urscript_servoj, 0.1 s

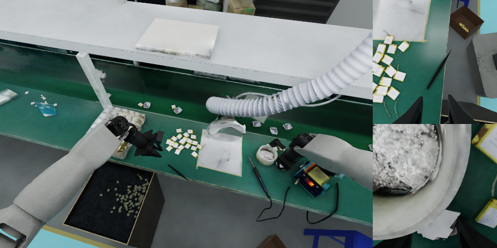R joints -50 -53 89 67 -49 -48 23, 546 -421 13, 0 1 -100, 60 -80 0, 48. L joints 20 43 -35 -90 -2 10 74, 515 167 173, -8 -64 -77, -99 13 0, 28. Torso joints -205. Base. Camera 160 57 860, 59 0 -80, 1 -100 1
servoj([-0.8689, -0.9261, 1.5485, 1.1758, -0.8471, -0.8422, 0.3959]) # right
rq_move(119) # right
servoj([0.3415, 0.7496, -0.6172, -1.5782, -0.0400, 0.1729, 1.2894]) # left
rq_move(177) # left
set_torso([-0.205])
set_base([0.000, 0.000, 0.0000])

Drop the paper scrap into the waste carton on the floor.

servoj([-0.8760, -0.9574, 1.5492, 1.2409, -0.8471, -0.8788, 0.3947]) # right
rq_move(133) # right
rq_move(175) # left
set_base([0.000, 0.000, 0.0001])
